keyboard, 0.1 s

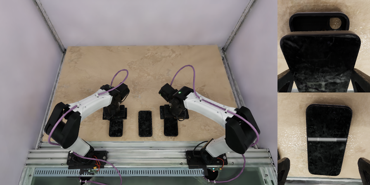R 164 873 352, -2 100 4, 100 2 0, 88. L -135 895 352, -1 100 -8, 100 1 2, 71. Camera 950, -1 87 50, 100 1 0

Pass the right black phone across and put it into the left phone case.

L> x40
